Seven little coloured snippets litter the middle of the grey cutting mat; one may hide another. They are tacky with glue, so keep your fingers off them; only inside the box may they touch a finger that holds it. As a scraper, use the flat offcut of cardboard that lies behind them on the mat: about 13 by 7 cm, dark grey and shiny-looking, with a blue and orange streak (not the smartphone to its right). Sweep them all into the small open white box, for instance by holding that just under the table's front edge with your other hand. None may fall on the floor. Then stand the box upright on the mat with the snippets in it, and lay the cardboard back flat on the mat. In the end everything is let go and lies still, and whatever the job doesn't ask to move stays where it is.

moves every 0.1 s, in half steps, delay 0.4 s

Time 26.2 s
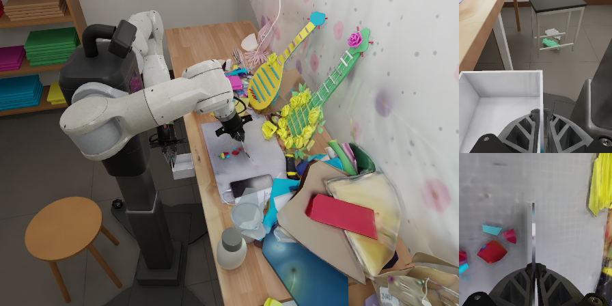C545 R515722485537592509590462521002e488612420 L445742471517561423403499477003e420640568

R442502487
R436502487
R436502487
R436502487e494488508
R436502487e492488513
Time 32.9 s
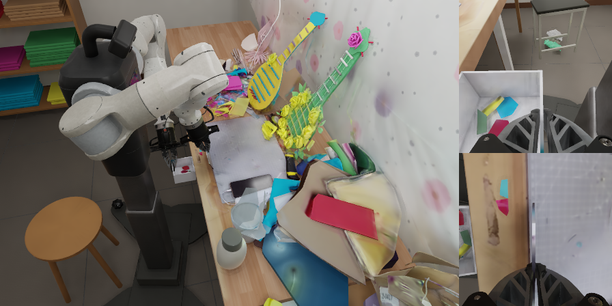C545 R480722472525597505594474521002e485603421 L446742467519561423403500477003e422643567

R489510512 L488506538
R495508504 L490506533
R496506499 L493506528
R487502498499500504499 L496504518
R477502495498500507499 L500504511
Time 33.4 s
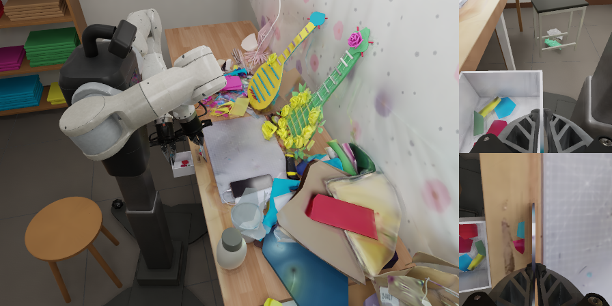C545 R474724482525597506594474521002e484608428 L444742475519561423403501477003e418638568

R469502492498500511499e509512488 L500504506
R465500491498500511499e509514488 L500504506
R463502492498500511499 L500504506
R463502492498500511499 L500504506
R465500491496500514499 L499504504
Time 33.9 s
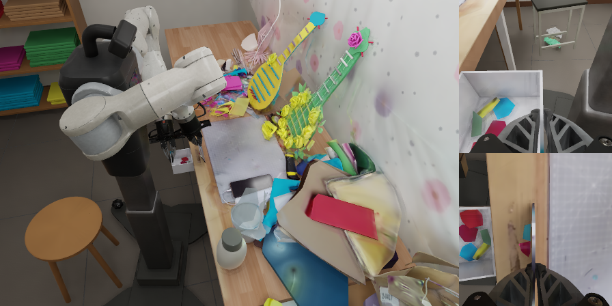C545 R472725481523597505595476521002e484609429 L443742478518561423403500477003e416636569

R462500490496500514499 L501502504
R470500494498500511499
R475498494498498511499
R486490496498500507499
R500482500
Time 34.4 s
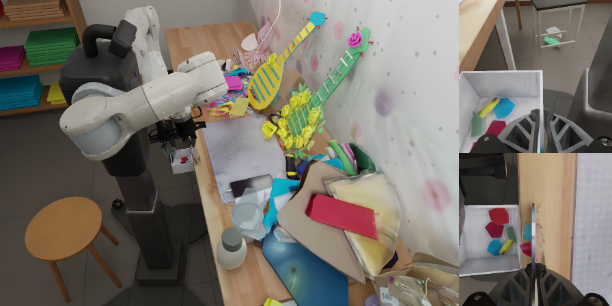C545 R465725480515599503597485521002e485611427 L443742479518561423403500477003e416636569

R527484503502500493499e493474498
R548488504504498488499e493472498
R569494503504498482499
R580498504503502480499
R567500504502502482499
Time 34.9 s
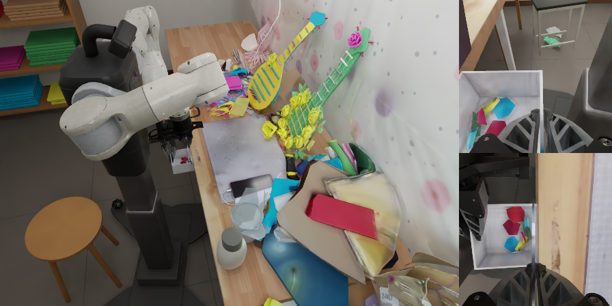C545 R462723479509600502597490521002e486610425 L443742479518561423403500477003e416636569

R549498502504500486499
R526498501502500493499
R510500499
hold
hold
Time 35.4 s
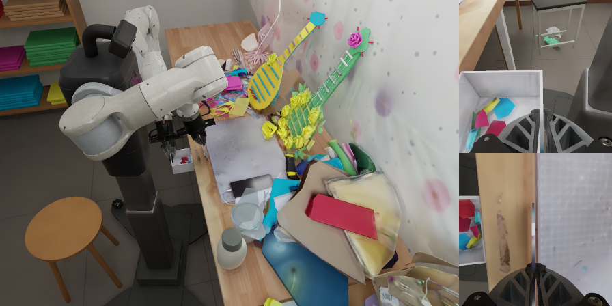C545 R477722480523597505595476522002e485607425 L443742479518561423403500477003e416636569

hold
R504498499503506503499 L499500503
R508498497508512506499 L496500501
R516496497514526510499 L491488505
R520494495520536514499 L486474509
R528490496526546519499 L482452515
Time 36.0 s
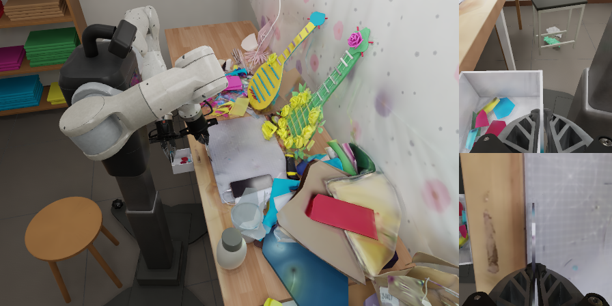C545 R479722480525597506594474520002e485607424 L443742479518561423403500477003e416635569

R532490495529550522499 L479436518
R535490496531552521499 L490432525
R532490495531554521499 L501434527
R530488496531554521499 L524450532
R533488497531554523499e505546411 L539464533
